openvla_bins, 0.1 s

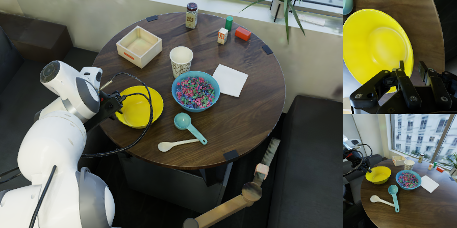R -193 -1 1212, 37 33 87, -80 58 12, 32. Camera 1074, 0 -55 -83

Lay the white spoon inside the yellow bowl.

130 127 121 131 133 138 94
